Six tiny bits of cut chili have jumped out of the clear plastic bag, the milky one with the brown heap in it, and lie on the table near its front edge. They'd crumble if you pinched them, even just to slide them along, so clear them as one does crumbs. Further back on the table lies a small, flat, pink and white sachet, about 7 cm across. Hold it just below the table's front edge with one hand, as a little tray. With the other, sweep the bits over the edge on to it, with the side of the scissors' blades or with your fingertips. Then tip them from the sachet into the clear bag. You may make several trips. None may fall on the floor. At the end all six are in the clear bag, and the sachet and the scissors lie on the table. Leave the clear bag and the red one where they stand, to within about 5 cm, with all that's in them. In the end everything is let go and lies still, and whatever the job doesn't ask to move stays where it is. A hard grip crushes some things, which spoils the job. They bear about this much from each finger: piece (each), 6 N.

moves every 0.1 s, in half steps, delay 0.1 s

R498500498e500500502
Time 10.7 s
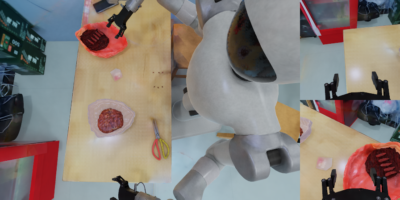C579 R450675371431556453443498582071e566664373 L458678187419559506508500600071e573672219

R490498490e498498504
R478496480500500504500e496496510
R468492470500498508500e496494514
R465496460500498506500e494492518
R463500452500500504500e492490522
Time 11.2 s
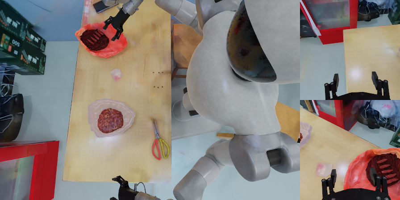C579 R445674367429553453443497582071e565663375 L458678187419559506508500600071e573672219

R463502444500500504500e492488526
R465508438e490486528
R471518434500502500500e490484530
R479524432500504498500e490482530
R491536432500502492500e490480530
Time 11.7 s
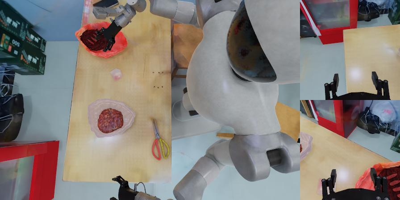C579 R435676352427550454446497584071e562660381 L458678187419559506508500600071e573672219

R499548436502502488500e486480530
R507554442504504488500e488480530
R519558448506506486500e490480528
R529566456506506484500e490480526
R536570464508504482500e490480524
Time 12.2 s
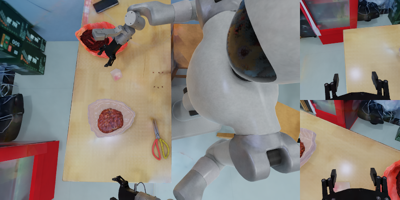C579 R437689337430559460451501587071e560655388 L458678187419559506508500600071e573672219

R542568473510504482500e490480524
R544562481510504482500e492482520
R542556489510502484500e492484516
R538546492510502488500e494486514
R530532496508502492500e496490510
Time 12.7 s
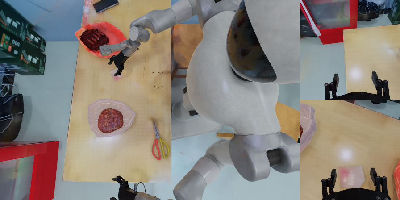C579 R446704332438571468455501589071e558651393 L458678187419559506508500600071e573672219

R520520498504500494500e498494506
R508510500e498496504
R502504502
hold
hold
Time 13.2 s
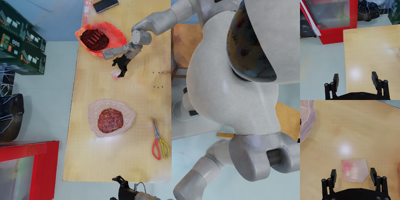C579 R450708332440574470455500589071e556651394 L458678187419559506508500600071e573672219

hold
R484514494502500500487
R466530486502500500487
R456532479500500500478
R454530477498500502485
R458530479498500502481
R462532480498500500488
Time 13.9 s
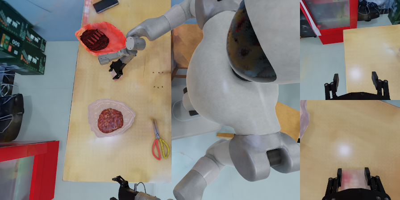C579 R442716329440575470455499589045e550655390 L458678187419559506508500600071e573672219

R472528486498500500493
R482524490
R512516504
R534506512500502500500
R556506525502504500500
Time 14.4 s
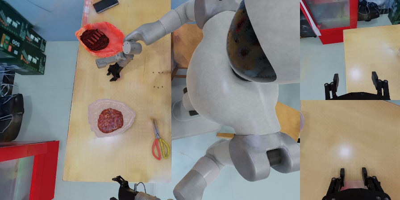C579 R438721327439574470455500589036e547657387 L458678187419559506508500600071e573672219

R564506531500506500500
R568508533500508498500
R570508533500508498500
R570506529500508498500
R572508529500508498500
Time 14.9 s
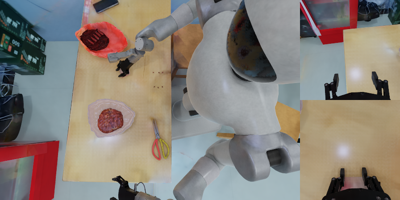C579 R452721334437573474461500592036e561652392 L458678187419559506508500600071e573672219

R572506527500508500500
R572506527500510500500
R574508527500510498500
R572508525500510498500
R574508523500510498500
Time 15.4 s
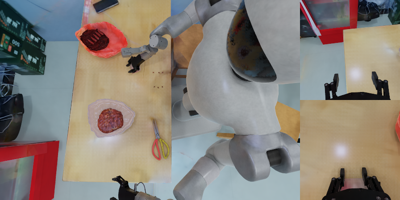C579 R467721341433572479469499595036e575643395 L458678187419559506508500600071e573672219

R576508521500512498500
R576508521500512498500
R576508521498512498500
R576508519500514498500
R578508519500514498500
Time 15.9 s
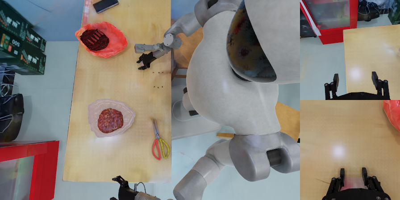C579 R485721347430570487480499598036e589633393 L458678187419559506508500600071e573672219

R578508515498514496500
R578508515500514496500
R578508513500516498500
R580508509500516498500
R580508509500516496500
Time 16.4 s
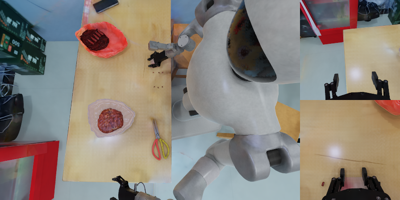C579 R499720350428569494492499600036e599625389 L458678187419559506508500600071e573672219

R578508507498516496500
R572508505498516498500
R566508505500514498500
R556508505500512496500e512480492
R548508503500510496500e506484498
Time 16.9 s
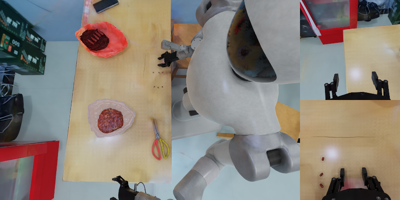C579 R514720351427568503505500600036e607618384 L458678187419559506508500600071e573672219

R530496500510494504500
R518482500520480512500
R510478502524474516500
R514484504524474514500e482488526
R518490506522474514500e480492528 L508506506498506498500
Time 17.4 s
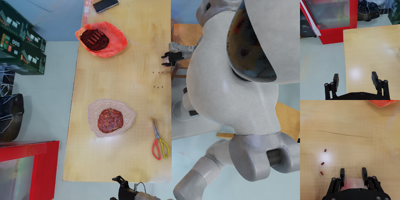C579 R519717352420560503494486599036e607614385 L458678187419559506508500600071e573672218

R520492504522472516500 L518510510498512498500
R526498510524474516500 L532518516496520496500
R528500512524476514500 L542524519494526494500
R526500512524476514494e482504520 L546528521494528492494
R524500510524476516494e478506522 L548530521494528492494
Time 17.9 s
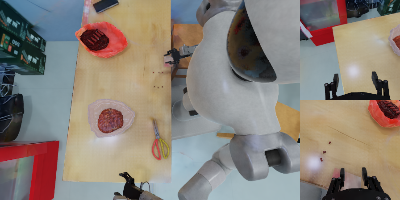C579 R523714353412547495476464590035e604613389 L464681192423561518525503597070e580670213

R522500506522472516494 L548528521494528492494e557470445
R522500510522474516500 L548528519494528492500e557464439
R522500512524474518500 L548534519492528492500
R520500512524474518500 L548532523494528492500
R520500514524476516500e482510514 L548530525494528492495e539460450
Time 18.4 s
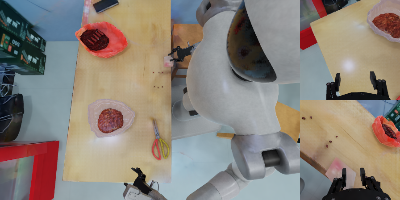C579 R529713355408534481463441572029e601615392 L476688197433567533549506587064e591664202

R520498514524476516500e482510516 L546528525494528492495e539452442
R518500508522472518495 L550534521492530490494
R516502508524474518495 L548532523494530492500
R512504510524476518500 L546528525496528492500
R512506508524476518500 L546528525496528492500e519448448
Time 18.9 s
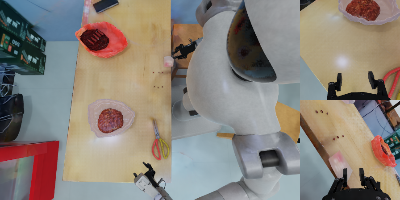C579 R534712357409525466461422549025e598618394 L487694204448572545570506571057e598655192

R510508506524474518500 L546528525494528494495e517438440
R508510506524474518500e502518492 L552534521492530492495
R506512506524474518500e502518490 L550530525494530492495
R504512506524478518500 L548528523494528492500e497454460
R502514502524476518500 L548528523494528492500e493446454
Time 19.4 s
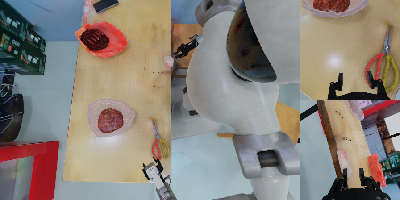C579 R538715358416519450466409522025e597622393 L498701210464576553586505551051e600645183

R500514502522476516500 L548528519494528492500
R498510502514486510500 L530518512496518494500
R498508502510488510500e500512494 L524514510496514496495e486464472
R502508500512486510500e502514492 L522512512496516496495e484456466
R498508502512490510500 L528516510496516494500
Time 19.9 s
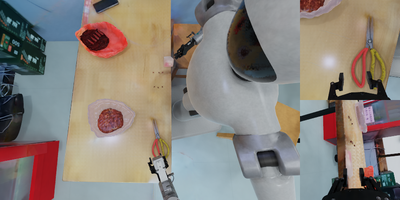C579 R539717358423518439475403503025e594626394 L506706214478580556594503534048e598635175

R500506500508492508500 L518510510498512498500
R498504500506494504500 L512508506498508498500e490474484
R500506500506492504495 L510506504500506498500e486470480
R502506500508490506495 L512506502498506498500
R500506500508492506500 L510506502498506498500
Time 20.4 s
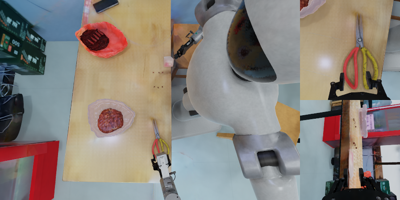C579 R539719358427518434481402494022e593627394 L510708216484581556597501525046e595629170

R500504500508492506500 L508504504498506500500
R500504500508492506500 L508504504498506500500e490482488
R500504500506492506500 L510506506500506498500e488478486
R500504500504494504500 L508504502
hold
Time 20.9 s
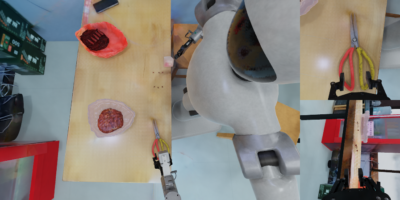C579 R539720358430519431486402487020e592628395 L513709218488582556598500521046e593626169

Re506500494
Re508500494
hold
hold
hold
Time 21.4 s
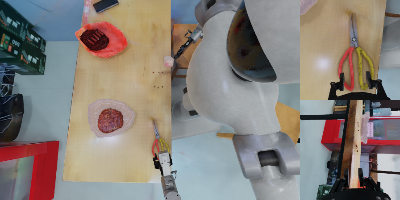C579 R539720358431519430487402486020e592629394 L513709217488582556598500520046e593627169

R494504488498498502500 L500516510
R484508478496496504500 L500532520
R478506478494498506495 L500538526500500500494
R482502484496500506495 L498532522500500500494
R488500488 L498524518
R486500488496500504500 L498520514
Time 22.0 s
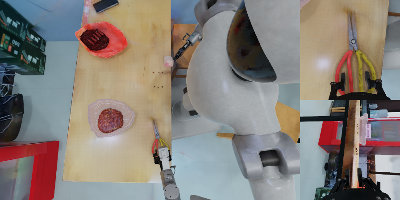C579 R536721354431515429490401489016e591633393 L513716222489582556598500520041e592632171

R484500484494500506500 L498516512
R488500488494500504500 L498510508
R494500494496500502484 L498508506e496500498
R498500500498498502484 L498508506e496498498
R498500500498498502493 L500508506
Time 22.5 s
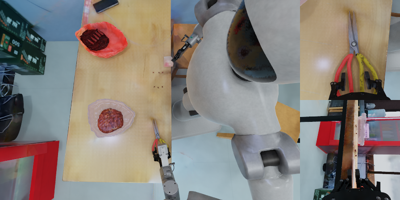C579 R534721352431512429491401491005e591634392 L512719224488582556598500520041e591635172

R498500500 L500506502500500500493
L500502502500500500493
R500496500 L500500500500500500462
R500492500 L500500502500500500465
R502490502 L500500502500500500475
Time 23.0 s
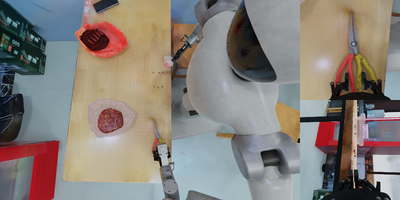C579 R534721352431512428492401491002e591634392 L512720224488582556598500520026e591635172

R502494502 L500500502500500500475
L500500502500500500475
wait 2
L498486506
L496474510
L490474526500504502490
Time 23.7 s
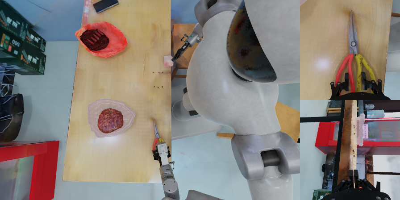C579 R534720352432512428492401491002e591633392 L512719225489582556598500520026e590636172

L485480540500506502490
L481486558500508500490
L479492564500508500490
R510498478 L477492568502508502490
R523496458 L479492568500508502490
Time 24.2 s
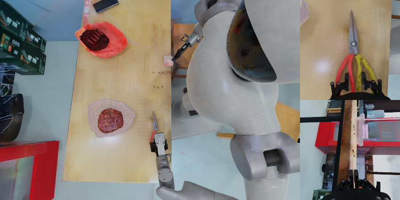C579 R534720351432512428492401491002e592633392 L509716237492583555599500515026e586641174

R531496446500500498499 L479492568500510502490e454530513
R531496444 L477492570500510502490e450526511
R531498444 L477494564500508500490
R529500442498502502499 L479492568500508500490
R527502440496502502499 L479496566500508500490
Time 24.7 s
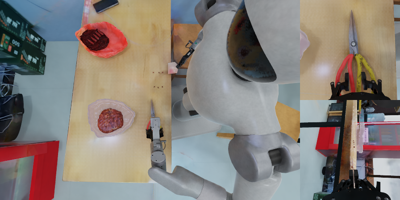C579 R541719339432512428492401491002e596632388 L504715253496583555600500508026e575649179

R527504438494502504499e506518480 L481496568500508502490
R521506440494502506499e502526480 L485500564498508502490e446514517
R517510442494500504499 L489502562498508500490e444508513
R507514448494500504499 L489504556498506500490
R499516456494500506499 L491504552498506500490
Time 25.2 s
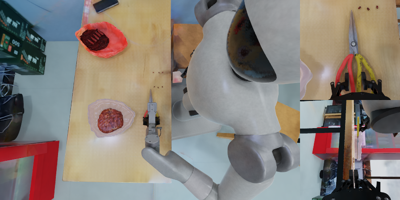C579 R547721325431507428495400495002e598637383 L501716269499584554600500501026e563655185

R494512470496502504499 L494502538
R494512474496502504499 L496502528
R496512474 L498506522498502500490e474494500
R494512474498500504499 L498506520e472492498
R494510478 L496504512
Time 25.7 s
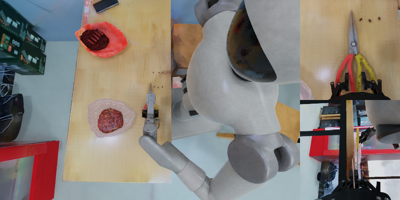C579 R547724318431503428498400498002e598643378 L500717278501585553600500499026e557657189

R496504486 L498502508
R494502490498500502499e488512502 L500504504
R494504490e486514502 L500506502
R492504490498500502499 L502508504e490494496
R494502494 L502506504e490492494
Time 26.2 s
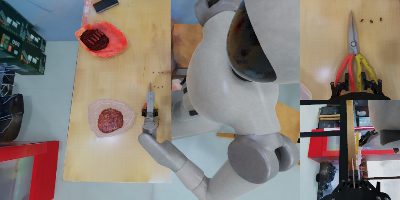C579 R546725315431502428499400499002e596645377 L499718280501585552600500499026e555657189

R494500492 L498506498
R492502490498500502499 L500508500
R490502490 L502508502
R492500492 L502506502
R498500496
